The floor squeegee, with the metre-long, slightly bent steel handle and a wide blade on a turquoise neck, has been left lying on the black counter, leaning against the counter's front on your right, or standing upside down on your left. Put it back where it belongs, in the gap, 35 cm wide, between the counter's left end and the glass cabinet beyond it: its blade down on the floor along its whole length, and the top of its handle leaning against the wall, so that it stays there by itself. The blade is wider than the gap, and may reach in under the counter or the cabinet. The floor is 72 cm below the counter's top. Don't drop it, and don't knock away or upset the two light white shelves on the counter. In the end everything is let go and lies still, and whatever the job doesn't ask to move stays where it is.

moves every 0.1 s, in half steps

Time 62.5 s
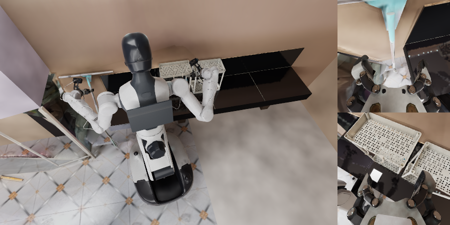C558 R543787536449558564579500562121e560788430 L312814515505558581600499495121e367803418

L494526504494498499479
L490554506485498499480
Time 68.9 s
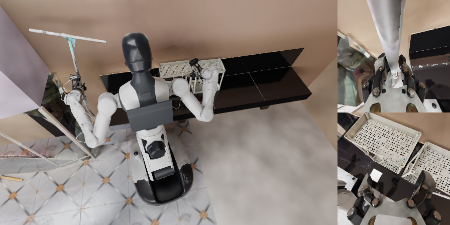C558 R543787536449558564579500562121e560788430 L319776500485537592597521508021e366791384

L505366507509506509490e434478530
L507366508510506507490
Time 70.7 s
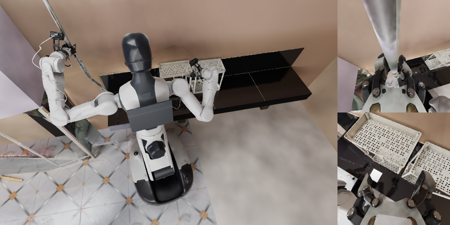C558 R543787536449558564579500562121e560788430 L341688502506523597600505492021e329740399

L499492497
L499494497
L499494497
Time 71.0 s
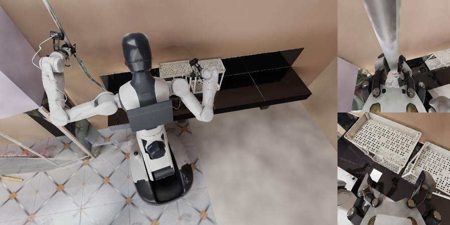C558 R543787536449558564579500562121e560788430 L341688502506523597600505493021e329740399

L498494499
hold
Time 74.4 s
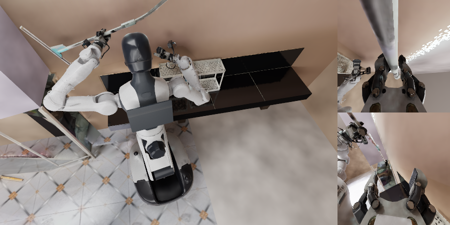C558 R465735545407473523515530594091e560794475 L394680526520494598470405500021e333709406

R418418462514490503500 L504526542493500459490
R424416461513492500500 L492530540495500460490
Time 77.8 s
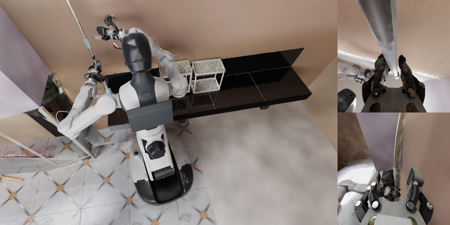C558 R374678518401487498497504600076e490743526 L357742525513472595401491511021e337758386

R417492506496500498500
R418492509
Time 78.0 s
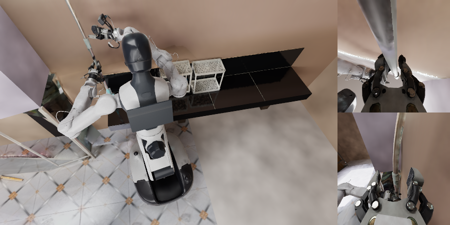C558 R366677519401487498497506600076e484740524 L357742525513472595401491511021e337758386

R419492507496502498500
R417492506
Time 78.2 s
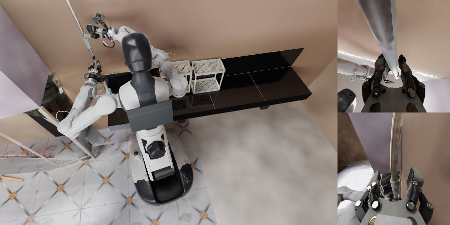C558 R357676520401488498498507600076e479736521 L357742525513472595401491511021e337758386

R433492501
R452494503
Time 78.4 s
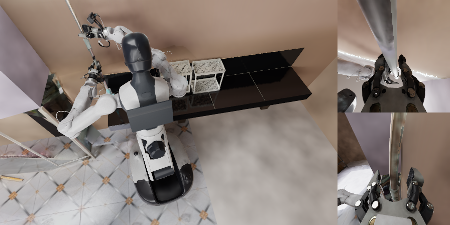C558 R351676520401488498498508600076e475734518 L357742525513472595401491511021e337758386

R477496502500500500460
R492500498500500500460
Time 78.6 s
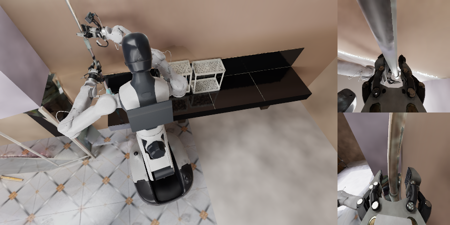C558 R349676520401488498498508600054e473732517 L357742525513472595401491511021e337758386

R498498499500500500460
R500498500500500500460
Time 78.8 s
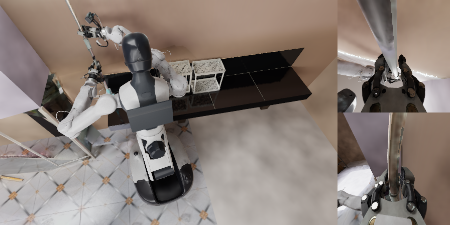C558 R349676520401488499498508600027e473732517 L357742525513472595401491511021e337758386

R500500500500500500468
R501500498503500499480
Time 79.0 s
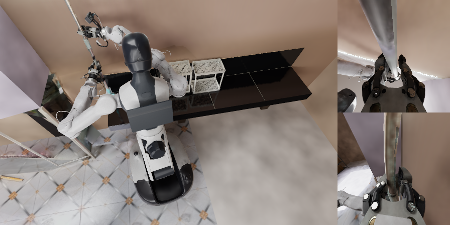C558 R349676520401488499498508600021e473732517 L357742525513472595401491511021e337758386

R501498498503500499480
R500498500500500500480
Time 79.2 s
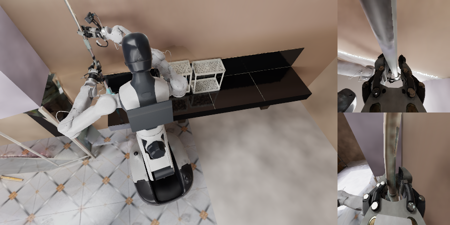C558 R349676520401489498497507600021e473732517 L357742525513472595401491511021e337758386

hold
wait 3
L499500502500500500540
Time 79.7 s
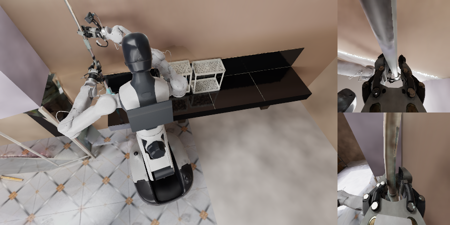C558 R349676520401489498498508600021e473732517 L357742525513472595401491511024e337758386

L499500502500500500540
L500502500500500500540
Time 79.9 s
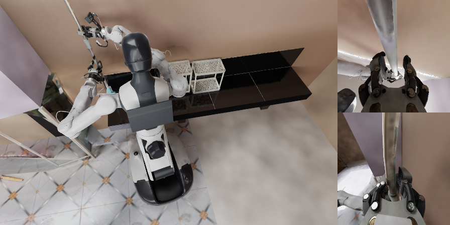C558 R349676520401489499498508600020e473732517 L357742525513472595401491511054e337758386

L498502499498500499523
L498502499498500499509
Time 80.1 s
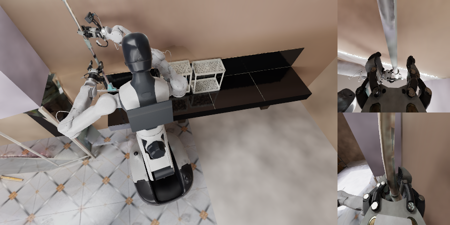C558 R349676520401489499498508600019e473732517 L357742525513472595401491511068e337758386

hold
hold
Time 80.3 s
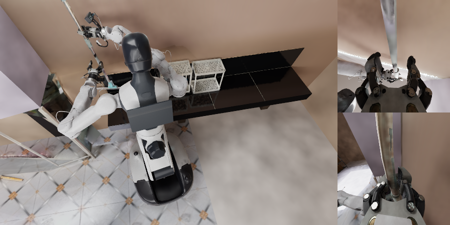C558 R349676520401489499498508600018e473732517 L357742525513472595401491511069e337758386

hold
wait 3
L499506479501500503500
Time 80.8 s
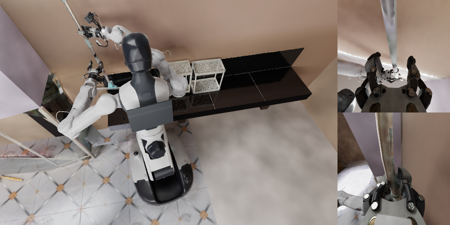C558 R349676520401489499498508600018e473732517 L357742524513472595401491511069e338758385

L495512460502500505500
L484516432507496521500
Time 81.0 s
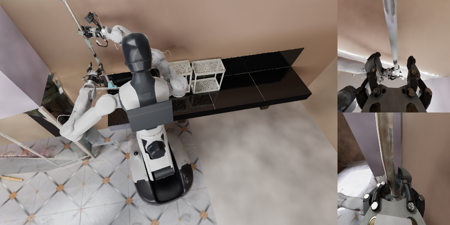C558 R349676520401489499498508600018e473732517 L357743519515471595402486511069e343761380

L478514412512492535500
L469498423517486539500
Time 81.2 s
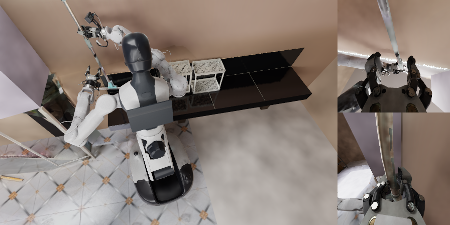C558 R349676520401489499498508600018e473732517 L355744511516468593404472507069e350763373

L467480440519484543500
L467466457521484544500
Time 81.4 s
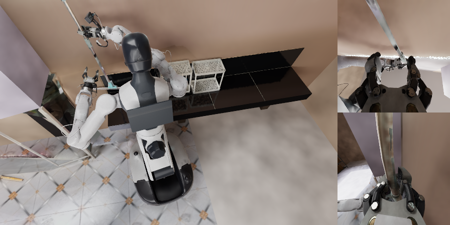C558 R349676520401489499498508600018e473732517 L352741505517464592410456499069e355764369

L465462467521482544500
L468454480523480544500
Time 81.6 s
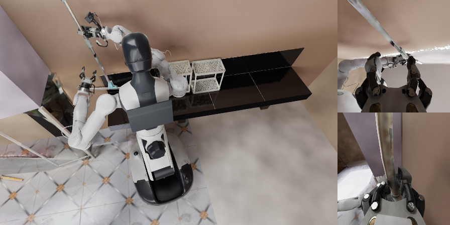C558 R349676520401489499498508600018e473732517 L349737502517460590419443490069e356765368

L467450486524478543500
L472446493524480543500
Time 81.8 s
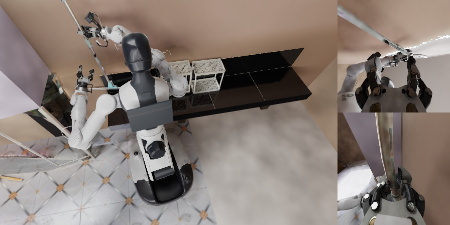C558 R349676520401489499498508600018e473732517 L346732501517455588430432479069e356766369

L474444499523480544500
L476438504523478544500
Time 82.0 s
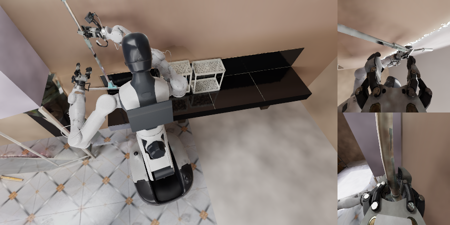C558 R349676520401489499498508600018e473732517 L343727501518451585444424468069e353766371

L478434509522478542500e474510532
L480428513522478542500e467506535
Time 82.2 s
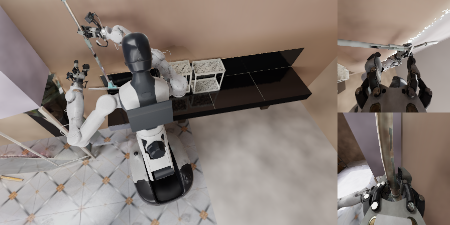C558 R349676520401489499498508600018e473732517 L341720502519447583459419458069e351767374

L482424514521476544500
L485420513518476545500
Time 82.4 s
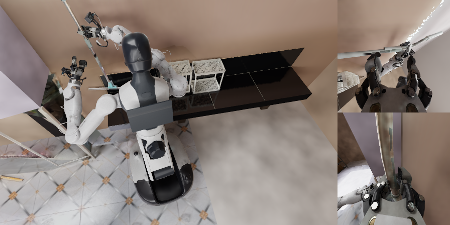C558 R349676520401489499498508600018e473732517 L340713503520445581476417449069e347766378

L488416512518476545500
L490412511518474545500
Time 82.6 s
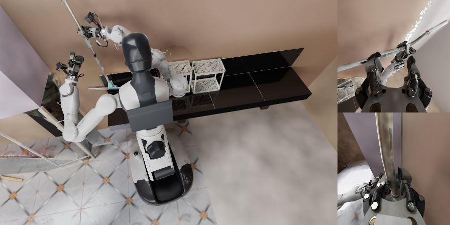C558 R349676520401489499498508600018e473732517 L339704505522443579495418443069e343763381

L493410510517472544500
L496406505515472543500
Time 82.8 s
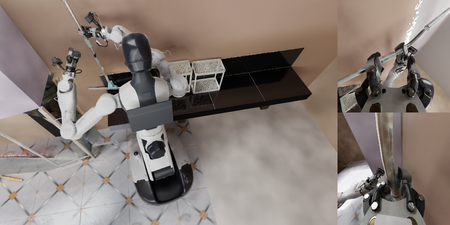C558 R349676520401489499498508600018e473732517 L338696506523443579514422439069e340760383

L497404501513470542500
L501402498510468543500
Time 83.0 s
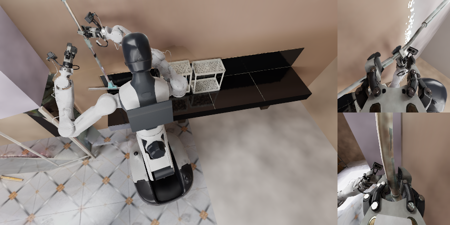C558 R349676520401489499498508600018e473732517 L338687506522443579532428439069e338757386

L505402494510468543500
L511402492509468542500
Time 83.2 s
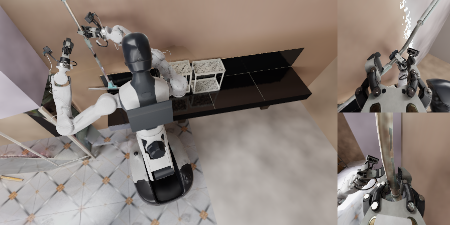C558 R349676520401489499498508600018e473732517 L338677506521445581550435442069e335754388

L514404494507466541500e477476533
L520402492505464540500e477474538
